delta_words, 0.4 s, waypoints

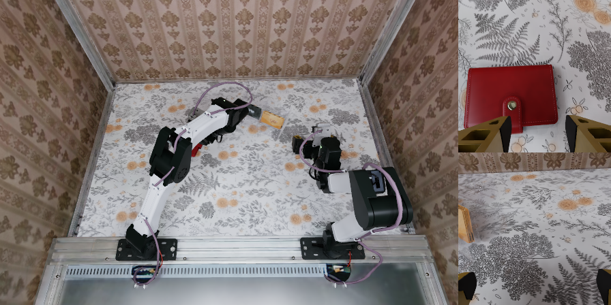R 277 872 545, -5 39 92, 100 4 4, 94. L -137 876 585, -60 72 34, 44 -6 90, 42. Camera 954, -3 87 49, 100 3 0

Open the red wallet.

L left 7 down 14 near 12 tipnear 3 ccw 1 tipleft 3
